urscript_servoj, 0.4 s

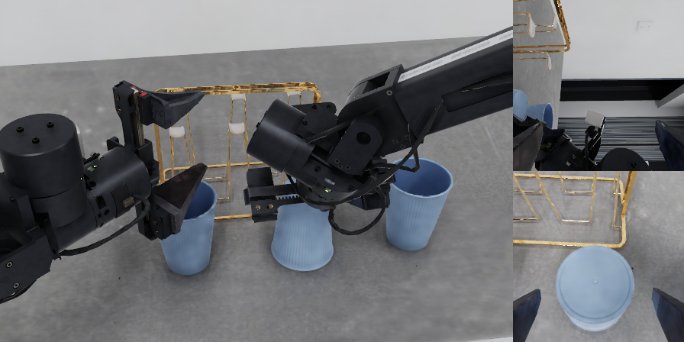R joints 61 85 52 -34 36 53, 240 -70 100, 64 0 -77, 2 -100 1, 87. L joints -51 41 15 27 -2 -89, 202 64 234, 67 -75 -1, 0 -1 100, 86. Camera -340 74 598, 79 -11 -61, -13 -99 0
servoj([1.0672, 1.4841, 0.9086, -0.5912, 0.6221, 0.9306]) # right
rq_move(3) # right
servoj([-0.8894, 0.7164, 0.2595, 0.4681, -0.0432, -1.5511]) # left
rq_move(4) # left

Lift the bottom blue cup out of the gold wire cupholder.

servoj([1.0219, 1.5152, 0.8820, -0.5030, 0.5832, 0.8765]) # right
rq_move(0) # right
rq_move(0) # left
